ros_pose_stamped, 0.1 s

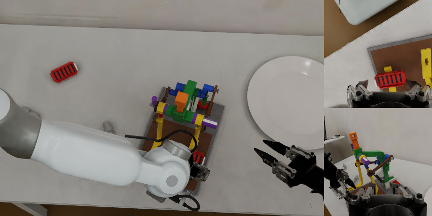R 431 -214 221, 58 72 -37, 72 -67 -17, 34. L 416 -46 101, 32 -20 -93, 45 89 -3, 89. Camera 113 -1 1092, 42 3 -91, 8 -100 0
right_pose: {position: {x: 0.4311, y: -0.2138, z: 0.2211}, orientation: {x: -0.775, y: -0.288, z: -0.483, w: 0.287}}
right_gripper: {position: 0.0342}
left_pose: {position: {x: 0.4162, y: -0.0457, z: 0.1013}, orientation: {x: 0.224, y: 0.955, z: -0.061, w: 0.182}}
left_gripper: {position: 0.0888}

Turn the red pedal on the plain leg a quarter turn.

right_pose: {position: {x: 0.4311, y: -0.2141, z: 0.2208}, orientation: {x: -0.776, y: -0.287, z: -0.482, w: 0.287}}
right_gripper: {position: 0.0351}
left_pose: {position: {x: 0.4141, y: -0.0422, z: 0.1022}, orientation: {x: 0.292, y: 0.929, z: -0.088, w: 0.207}}
left_gripper: {position: 0.0894}
